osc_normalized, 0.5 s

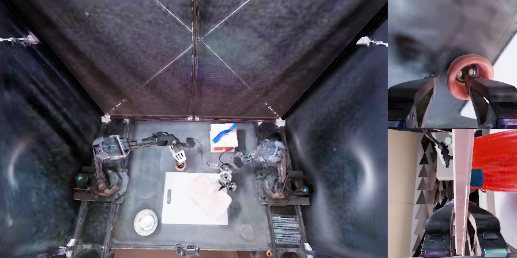R -50 -116 122, -75 66 7, -6 4 -100, 5. L 144 85 29, -21 -13 -97, -84 -49 25, 35. Camera -164 3 1142, 42 -1 -91, 1 -100 1

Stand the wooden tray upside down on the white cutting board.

[-0.008, 0.000, 0.001, 0.004, 0.001, 0.006, -0.20, -0.003, 0.000, -0.004, 0.002, -0.002, 0.004, 1.00]
